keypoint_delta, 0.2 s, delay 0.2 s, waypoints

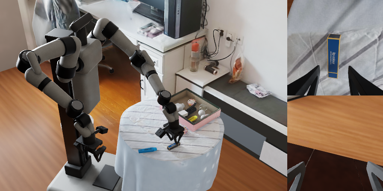R -238 1070 1084, -1 100 0, 84 1 -54, 89. L 165 1203 1332, 8 99 -10, -58 13 80, 43. Camera 1249, 0 56 83, 100 0 0

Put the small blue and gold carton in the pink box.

R499500500501500500501500500 L499523494499500493491502502
